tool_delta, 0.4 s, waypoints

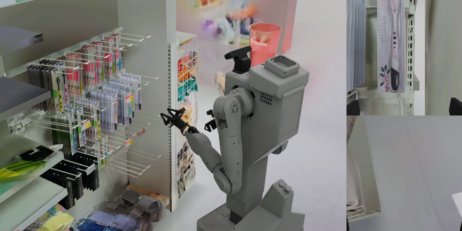R 269 1529 2784, -45 62 65, 74 -15 66, 89. L -48 1216 2388, -76 -43 48, 53 1 85, 72. Base. Camera 1953, 0 46 89, 100 0 0

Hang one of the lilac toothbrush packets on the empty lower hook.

R500500500500500500499 L620487563500502500501 B500500500
